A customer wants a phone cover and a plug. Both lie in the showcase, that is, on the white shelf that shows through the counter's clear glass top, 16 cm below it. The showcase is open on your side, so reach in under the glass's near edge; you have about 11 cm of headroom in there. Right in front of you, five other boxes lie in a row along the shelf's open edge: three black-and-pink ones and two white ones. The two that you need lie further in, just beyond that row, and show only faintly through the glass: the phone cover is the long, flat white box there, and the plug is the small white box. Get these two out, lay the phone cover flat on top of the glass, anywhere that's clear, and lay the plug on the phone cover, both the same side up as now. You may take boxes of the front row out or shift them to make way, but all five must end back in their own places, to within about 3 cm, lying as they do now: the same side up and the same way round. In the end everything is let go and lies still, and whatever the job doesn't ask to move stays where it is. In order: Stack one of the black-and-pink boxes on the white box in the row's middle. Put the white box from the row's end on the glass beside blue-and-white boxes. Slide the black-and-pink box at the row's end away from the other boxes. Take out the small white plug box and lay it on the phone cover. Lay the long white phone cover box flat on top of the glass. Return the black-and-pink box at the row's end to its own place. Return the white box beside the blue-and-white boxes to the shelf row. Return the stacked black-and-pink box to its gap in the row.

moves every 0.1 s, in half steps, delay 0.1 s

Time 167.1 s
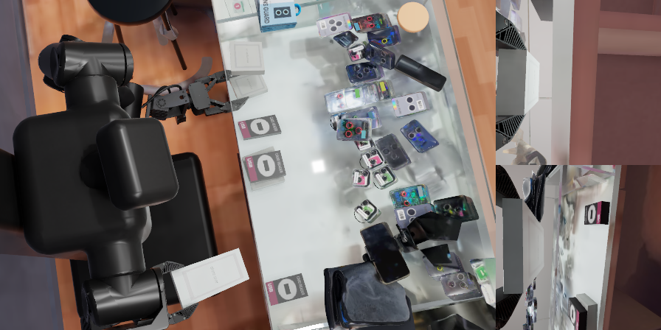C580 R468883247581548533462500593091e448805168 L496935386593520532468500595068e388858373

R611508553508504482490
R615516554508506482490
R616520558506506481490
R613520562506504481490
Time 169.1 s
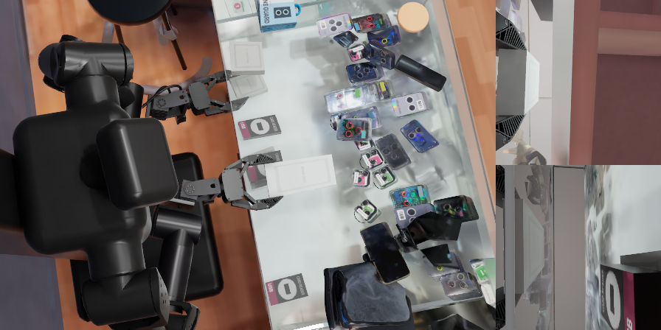C580 R522902314596521519481500598091e447863221 L496935386593520532468500595068e387857373

hold
R501498503501500498514 L477496493499500504490
R501498503501500498513 L454490485498500508490
R502500501500500500510 L420482474496506513490
R502502501500500500505 L397474467494512517490
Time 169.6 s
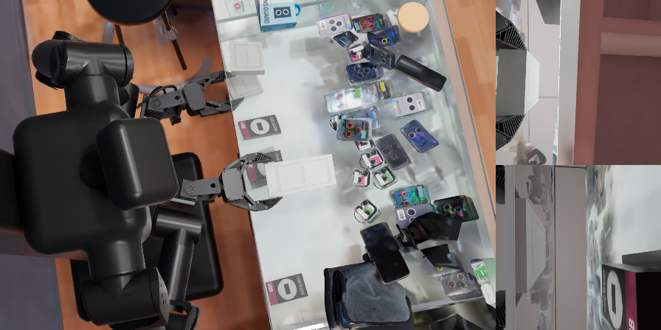C580 R522902314596520519481500598099e447863221 L490933384592523531468500595068e382853376

R476496496501500498500 L382466468496524518490
R452492491502500494500e497498491 L379458471496534518490
R430496471501500496500e493492470 L387446474498538518490
R428496456499496496500 L397436469499538516490
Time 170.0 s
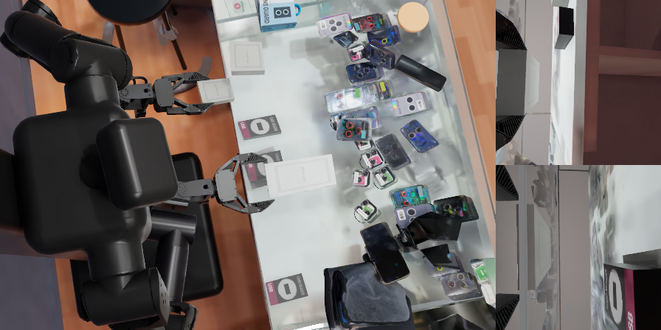C580 R516900312597517518482499598102e446862218 L470924378593534514485500599068e370835389

R439500423 L431418459500528513490
R447506397499494504500 L458406453501516509490e528396583
R453508384498494506500e503444398 L485392443499510504490e536412571
R452506382499494504500e505438405 L496396442497506503490
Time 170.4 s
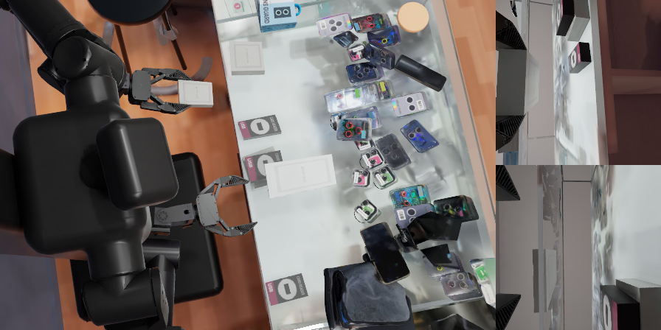C580 R506899296597515521479499598102e444856204 L459906371592539500500499600068e371814407

R456512383497494503479 L518408451496502499490
R458520381496494505479 L534426460497502495490
R471544388496496507483 L568454484498500487490
R482568393495496509492 L594476501500498481490
